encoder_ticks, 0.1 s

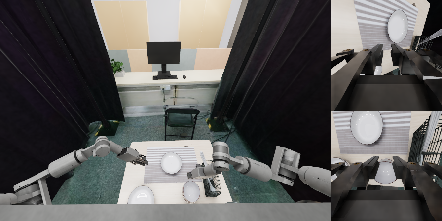R joints 125 -75 -139 -107 32 98 75, 357 -177 200, 20 13 -97, 4 -99 -12, 31. L joints 71 79 -53 -93 -43 66 -56, 447 150 194, 2 -55 -84, 4 -84 55, 18. Torso joints 59. Base. Camera 106 -1 1003, 74 0 -67, 0 -100 -1
3472,1197,465,825,2411,3165,2901,31,2858,2942,1450,993,1555,2794,1413,18,59,0,0,2048

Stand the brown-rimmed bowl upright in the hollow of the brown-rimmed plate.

3458,1180,453,759,2381,3224,2932,36,2874,2920,1438,939,1555,2819,1398,19,59,0,0,2048
